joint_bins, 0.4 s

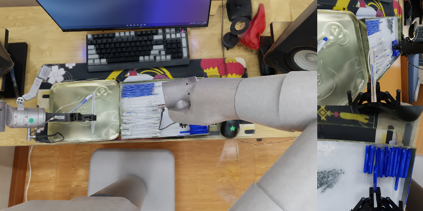R joints 107 41 -141 -114 -138 -44 -35, 299 -242 33, -5 -11 -99, -99 -12 6, 5. L joints -55 69 91 -114 -129 29 1, 292 51 87, 7 -82 -56, -10 -57 82, 8. Camera 164 -166 768, 23 0 -97, -2 -100 -1

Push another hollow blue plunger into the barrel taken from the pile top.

132 129 128 126 128 128 126 0 128 128 128 128 128 128 128 0
